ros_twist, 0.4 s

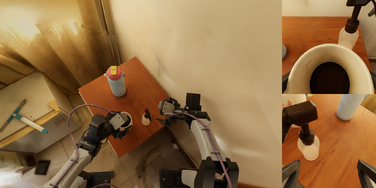R 320 -135 138, 34 72 -60, 94 -29 18, 83. L 278 47 122, 52 -67 -53, -80 -60 -3, 81. Camera 78 -18 927, 39 -2 -92, -3 -100 2

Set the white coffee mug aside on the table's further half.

right_twist: {linear: {x: 0.002, y: 0.000, z: 0.000}, angular: {x: -0.01, y: -0.01, z: -0.01}}
right_gripper: {position: 0.082}
left_twist: {linear: {x: 0.001, y: 0.000, z: 0.001}, angular: {x: -0.01, y: -0.01, z: 0.00}}
left_gripper: {position: 0.040}
